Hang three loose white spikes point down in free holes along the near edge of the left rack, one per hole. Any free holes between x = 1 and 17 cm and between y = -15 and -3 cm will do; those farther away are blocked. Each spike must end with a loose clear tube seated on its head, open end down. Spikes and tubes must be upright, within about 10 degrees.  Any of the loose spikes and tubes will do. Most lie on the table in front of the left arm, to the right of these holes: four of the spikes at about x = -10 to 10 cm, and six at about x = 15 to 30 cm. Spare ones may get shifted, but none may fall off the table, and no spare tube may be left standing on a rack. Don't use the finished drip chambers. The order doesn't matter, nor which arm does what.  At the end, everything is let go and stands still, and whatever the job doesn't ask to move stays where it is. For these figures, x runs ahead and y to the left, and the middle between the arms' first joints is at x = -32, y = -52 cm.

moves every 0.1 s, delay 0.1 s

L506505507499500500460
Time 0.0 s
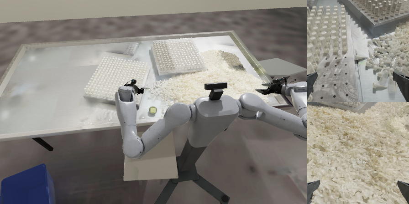C552 R698721459453559566581499559082e692674350 L473718458521558579596503472082e476697334

L512511513498501500460
L521515519497503500461
L523517522497502501480
L517511515498502501492
L517511515498502500500
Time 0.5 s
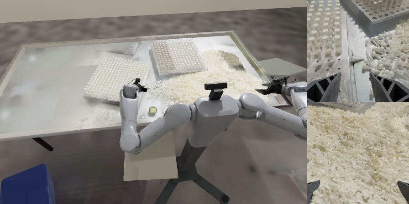C552 R698721459453559566581499559082e692674350 L479724465521560577596503472031e473696339

L519514520497501500500
L522516521497502501500e485483524
L522515522497502501500e485480526
L523519521496502501500
L521518520497503501500
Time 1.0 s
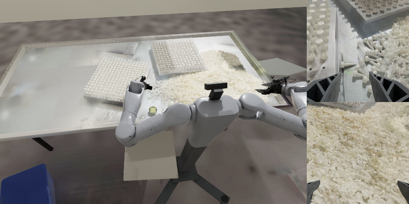C552 R698721459453559566581499559082e692674350 L489731475522564574595502470030e466689351

L521517521497502501500
L521518522497501501500
L521516520497502501500
L520518520497502501500
L521519522497502501500
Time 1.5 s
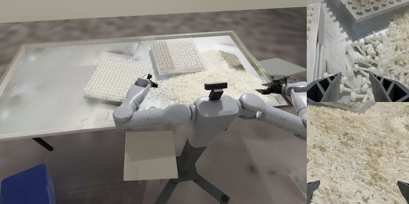C552 R698721459453559566581499559082e692674350 L500739486523567571595501468030e462678368

L520520520496502502500
L519520520497502502500
L520521521497502501500
L519521519496502501500
L516518517497502501500
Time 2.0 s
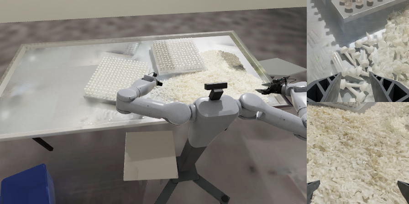C552 R698721459453559566581499559082e692674350 L510749497524571566594500465030e464669389

L513515514
L510513511498501501500
L508511509
L505506507e508493515
L504506504e507492513
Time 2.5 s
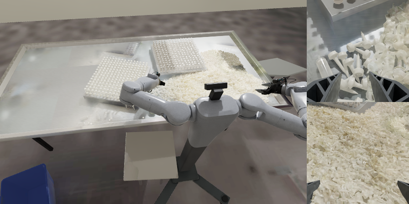C552 R698721459453559566581499559082e692674350 L515755503525573564593500464030e468668402

L502506504499501501500
L502506504
L502506503
L503505502
L503504503499501500500e506495509
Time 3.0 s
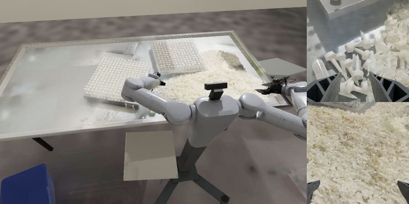C552 R698721459453559566581499559082e692674350 L516758504525574563593500463030e471666406

L503504504e507493510
L501504504
L501502501
hold
hold
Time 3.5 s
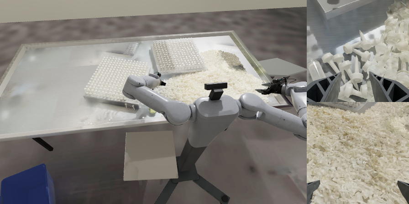C552 R698721459453559566581499559082e692674350 L517760506525574562593500463030e473665409

hold
L502508502
L504513504
L504514504
L503507503
L501506503e508495510
L501506504e509494511
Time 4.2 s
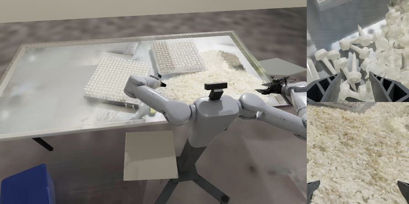C552 R698721459453559566581499559082e692674350 L518765507525574562593500463030e475667413

L500506503
L500505503
L500504502
L501504502e507496507
L501504502e508495509
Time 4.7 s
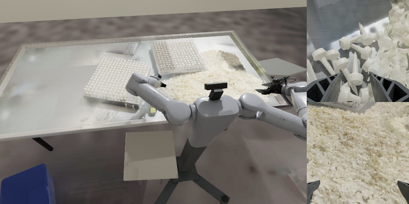C552 R698721459453559566581499559082e692674350 L518767508525574562593500463030e477666416

L500504502
L500502502
hold
hold
hold
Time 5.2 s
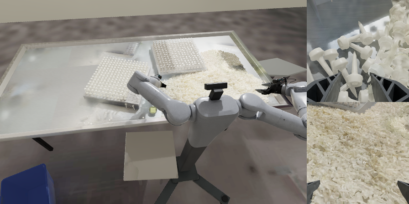C552 R698721459453559566581499559082e692674350 L519768509525574562593500463030e479665418

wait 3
L500499500500500500479
L499499501500500500479
L499499501500500500489
L499499500500500500493
L500500500500500500493
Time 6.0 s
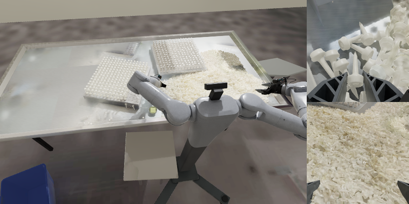C552 R698721459453559566581499559082e692674350 L519768509525574562593500463017e479664418

L500500500500500500493
L499492497
L498485495
L495483494497501503490
L494486493493503506490
L493483492491505508490
L490482490489507510490
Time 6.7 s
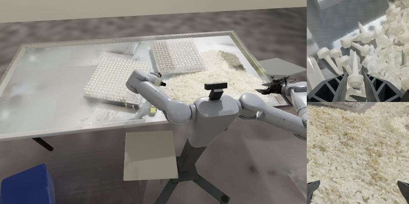C552 R698721459453559566581499559082e692674350 L517762505523580555591502460017e479659415

L484480488489508511490
L480480487489507512490
L477482485489506512490
L477484485489507512490
L475486485488507511490
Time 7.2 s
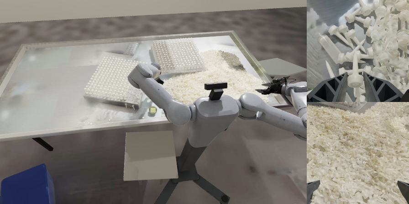C552 R698721459453559566581499559082e692674350 L508754497511594533584509446017e484648415

L475486485488507511490
L474487484489507512490
L474488484488507512490
L474488483488507512490
L474488484488506512490
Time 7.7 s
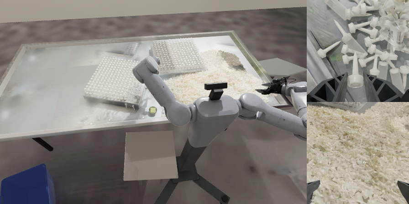C552 R698721459453559566581499559082e692674350 L496748487495599511573511433017e491640417

L474489483488506512490
L474489484488507512490
L474489483488507512490
L474489483488507512490
L474490482488507511490
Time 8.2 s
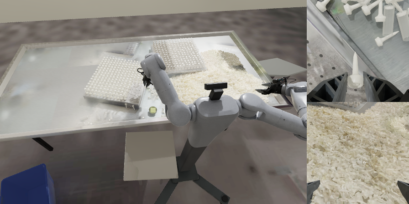C552 R698721459453559566581499559082e692674350 L483743478474596490562509422017e501636421

L476492484489507511490
L484495490493504507490
L487499491493504506490
L485499490491505508490
L488500490491504507490
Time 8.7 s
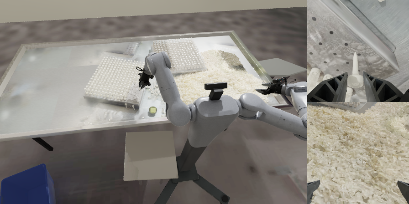C552 R698721459453559566581499559082e692674350 L473740471458588478553504415017e508636425

L491504494494504506490
L493506496495503505490
L495507495495503504490
L496505497497502503490
L498504499
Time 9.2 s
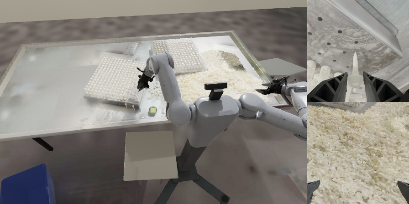C552 R698721459453559566581499559082e692674350 L470741468449582472548500412017e512638429

L499505500
L499506500
L499506500
L500505500
L500503500
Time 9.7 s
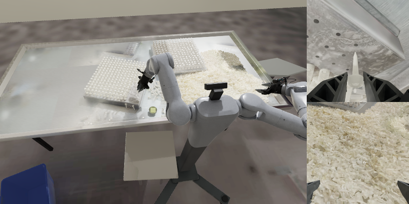C552 R698721459453559566581499559082e692674350 L469744468448581472547500412017e512640430

hold
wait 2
L500504500
L500507499
L500508499
L500507499
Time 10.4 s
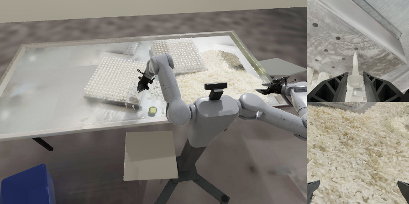C552 R698721459453559566581499559082e692674350 L469746468448581472547500412017e512641430

L500508499
L500509500
L500510500
L500510500
L500508500
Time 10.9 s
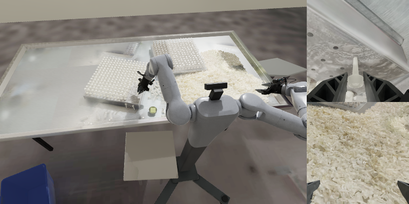C552 R698721459453559566581499559082e692674350 L469750468448581472547500412017e512643432

L500505500
L500504500
L500505500
L500506500
L500506500
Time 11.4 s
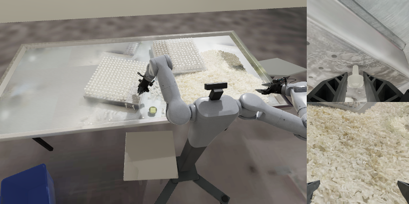C552 R698721459453559566581499559082e692674350 L469753468448581472547500412017e511645433

L500505500
L500503500
hold
hold
hold
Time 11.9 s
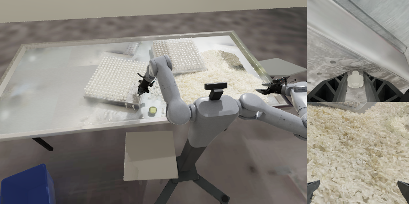C552 R698721459453559566581499559082e692674350 L469755468448581472547500412017e511647433

L500500500500500500514
L500500500500500500514
L501492501500500500510
L503483501
L511481500501496499500
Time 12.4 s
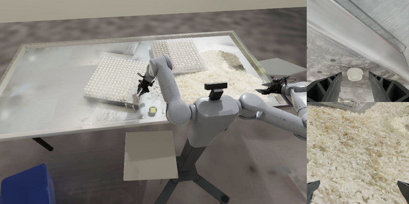C552 R698721459453559566581499559082e692674350 L470753468449581472548500412029e511646433

L519484497502493498500
L528490493503490497500
L534494489504488497500
L524497492503492498500
L523500491502493498500e511491498
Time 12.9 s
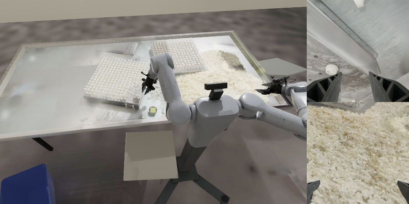C552 R698721459453559566581499559082e692674350 L480748465456584468561502421029e512640430

L529502487503491497500e514490498
L530500485502491498500
L531501485502490498500
L534503486503491498500
L533504485503491497500e514490496
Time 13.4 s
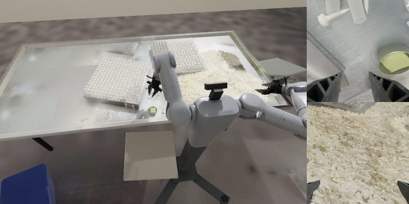C552 R698721459453559566581499559082e692674350 L497749458467588466575503434029e516636428

L533504484503491497500e522488497
L528504485503491499500
L529505484502491498500
L517502491501496499500e527493499
L514504493502496499500e532494500
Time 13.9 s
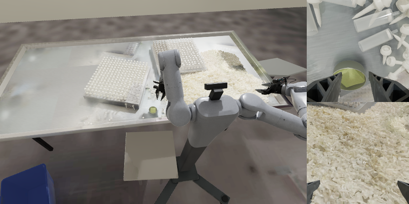C552 R698721459453559566581499559082e692674350 L513752451478591466585501448029e522632426

L513506491502492500500
L512507490502493500500
L510506493502495499500e522498499
L505503495e522499500
L500503496501498501500
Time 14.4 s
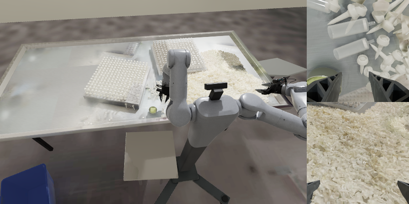C552 R698721459453559566581499559082e692674350 L520755448485593467591500458029e533630426

L501506497501497500500
L501506497500497500500
L501506497
L500505498501499500500
L500505498501498500500
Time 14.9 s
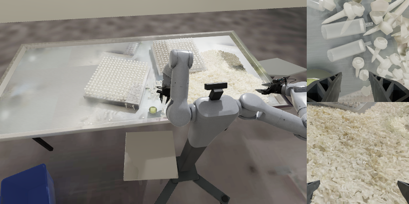C552 R698721459453559566581499559082e692674350 L522758446487594467592500462029e536631427

L500505497e507502501
L501505497500498500500e507502502
L500503497
L498501498
hold
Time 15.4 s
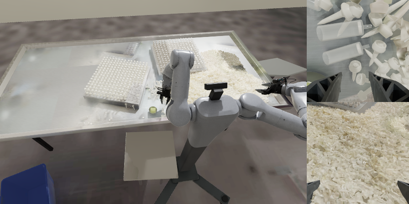C552 R698721459453559566581499559082e692674350 L523759446488594468594499465029e538632428

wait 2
L498508497500503500500
L498513495500506500500
L499514493500506500500
L501509495500504500500
L501507496
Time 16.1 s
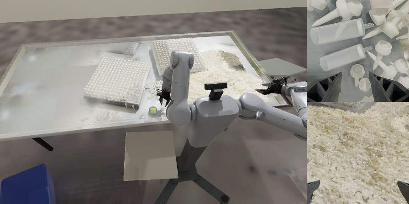C552 R698721459453559566581499559082e692674350 L522764444486594469591500459029e538634429

L500507498
L500507499e492504504
L500506499e491504503
L502504499
L501504500
